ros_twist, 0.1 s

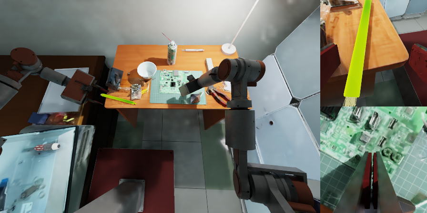R 576 -336 30, 34 18 -92, 47 -88 0, 1. L 521 114 25, -18 -81 -56, -98 21 0, 71. Camera 236 -210 591, 39 3 -92, 3 -100 -2

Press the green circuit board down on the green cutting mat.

right_twist: {linear: {x: -0.003, y: 0.000, z: -0.018}, angular: {x: 0.00, y: 0.00, z: 0.00}}
right_gripper: {position: 0.000}
left_twist: {linear: {x: 0.002, y: -0.004, z: -0.015}, angular: {x: 0.00, y: 0.00, z: 0.00}}
left_gripper: {position: 0.070}
